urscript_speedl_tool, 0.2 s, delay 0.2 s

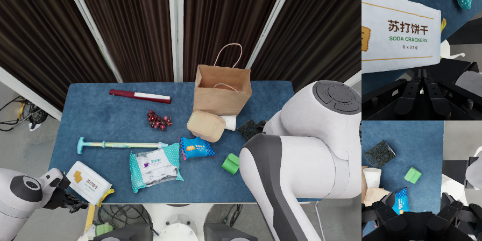R 226 573 143, 0 100 -2, -2 -2 -100, 85. L -391 833 4, 47 86 -19, 72 -50 -48, 1. Camera 874, -1 91 40, 100 1 0

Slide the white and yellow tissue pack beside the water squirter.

speedl(in_tool([0.000, 0.000, 0.000, 0.00, 0.00, 0.00]), a=5) # right
rq_move(12) # right
speedl(in_tool([0.057, 0.022, 0.014, 0.13, 0.12, -0.50]), a=5) # left
rq_move(255) # left
